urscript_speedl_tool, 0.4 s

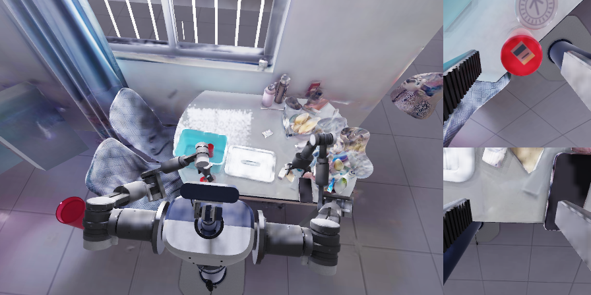R 437 1272 604, -2 100 -5, 100 2 -9, 75. L -74 1298 592, -1 100 0, 63 0 -78, 73. Camera 1428, 2 85 52, 100 -2 0

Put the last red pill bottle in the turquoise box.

speedl(in_tool([0.000, 0.000, 0.000, 0.00, 0.00, 0.00]), a=5) # right
rq_move(0) # right
speedl(in_tool([0.000, 0.002, 0.037, 0.00, 0.00, 0.00]), a=5) # left
rq_move(0) # left
